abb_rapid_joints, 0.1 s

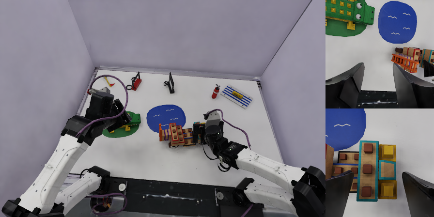R joints 42 67 28 3 27 16, 271 -140 106, 83 16 -53, 20 -98 1, 83. L joints -18 51 58 -52 -4 -44, 228 223 234, 69 -14 -72, 30 -84 45, 53. Camera -135 50 882, 56 2 -83, 7 -100 3
T_ROB_R: MoveAbsJ [42.4,67.2,27.6,3.3,26.6,16.0], vmax, fine, tool0;
T_ROB_R: g_MoveTo 83.3;
T_ROB_L: MoveAbsJ [-18.5,50.7,57.8,-52.4,-4.4,-43.8], vmax, fine, tool0;
T_ROB_L: g_MoveTo 52.7;

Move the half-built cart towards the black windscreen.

T_ROB_R: MoveAbsJ [41.1,70.0,26.5,9.7,25.0,14.9], vmax, fine, tool0;
T_ROB_R: g_MoveTo 83.9;
T_ROB_L: g_MoveTo 53.9;
